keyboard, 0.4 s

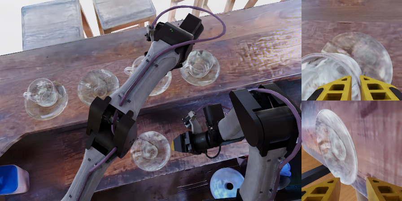R 92 894 173, -74 67 -7, 67 74 4, 29. L 14 711 401, -27 90 33, 93 16 33, 8. Camera 940, 0 93 36, 100 0 0

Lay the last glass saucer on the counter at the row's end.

L> f1 s1 x8
